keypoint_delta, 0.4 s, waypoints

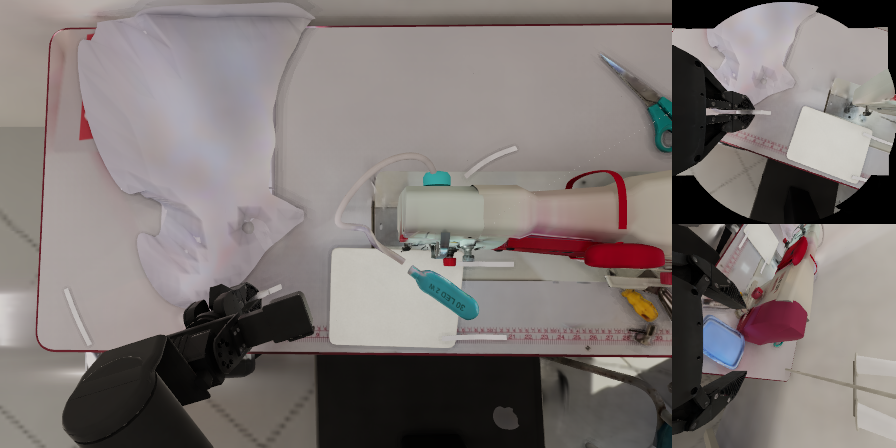R 635 646 -43, -31 59 74, 93 2 37, 108. L -146 762 -52, 10 97 21, 32 16 -93, 9. Camera 850, -3 100 7, 100 3 0

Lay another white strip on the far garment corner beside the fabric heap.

L565517531504495527519493511
